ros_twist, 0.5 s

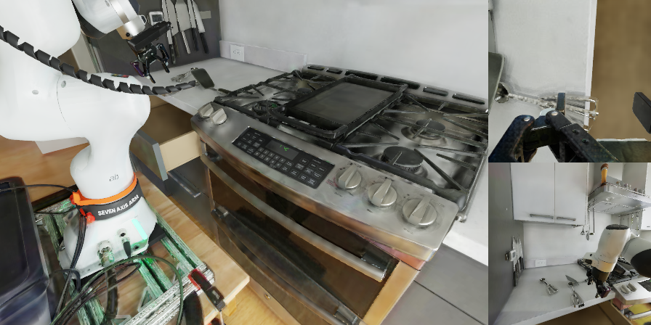R 364 424 99, 35 -2 -94, -94 -2 -35, 70. Camera -56 -513 371, 55 60 -59, 73 -69 -2

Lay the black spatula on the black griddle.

twist: {linear: {x: 0.245, y: -0.148, z: 0.005}, angular: {x: -0.02, y: 0.42, z: 0.03}}
gripper: {position: 0.069}
